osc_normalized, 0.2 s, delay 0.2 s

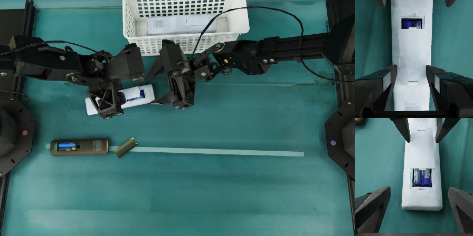R 119 73 44, -20 82 -53, 97 24 1, 56. L 105 148 53, 8 -31 -95, -97 -25 0, 26. Camera -164 3 809, 26 0 -96, 1 -100 0

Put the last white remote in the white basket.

[-0.003, 0.003, 0.000, 0.000, 0.000, 0.000, -1.00, 0.002, -0.004, 0.003, 0.000, 0.000, 0.000, 0.26]
